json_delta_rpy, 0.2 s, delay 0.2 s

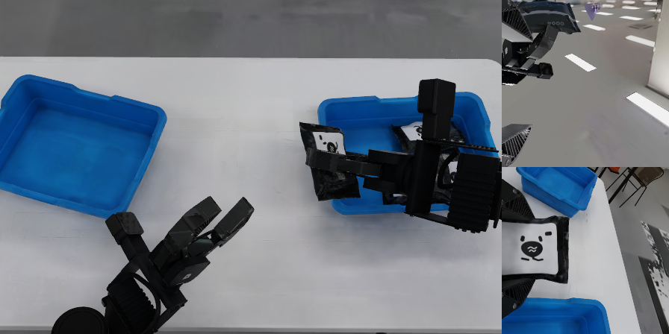R 502 -120 178, 48 61 -63, 28 -79 -55, 66. L 402 13 228, 53 -63 56, -38 42 83, 96. Camera 129 -21 845, 46 2 -89, 5 -100 0

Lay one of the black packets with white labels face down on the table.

{"right": {"position": {"x": -14.9, "y": 17.4, "z": 15.2}, "rotation": {"roll": 4.8, "pitch": 0.0, "yaw": 1.4}, "grip": 0.24}, "left": {"position": {"x": 0.1, "y": -4.3, "z": 0.0}, "rotation": {"roll": -2.2, "pitch": -0.5, "yaw": -0.2}}}
